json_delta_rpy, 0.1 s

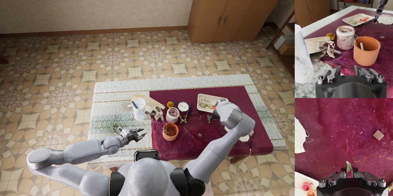R 459 -514 64, 18 2 -98, -18 98 -1, 12. L 368 1 148, 47 -67 -57, -82 -57 0, 35. Camera -97 5 1281, 55 -3 -83, -7 -100 0

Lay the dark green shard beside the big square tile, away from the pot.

{"right": {"position": {"x": -21.5, "y": 4.4, "z": -6.7}, "grip": 0.00}, "left": {"grip": 0.40}}
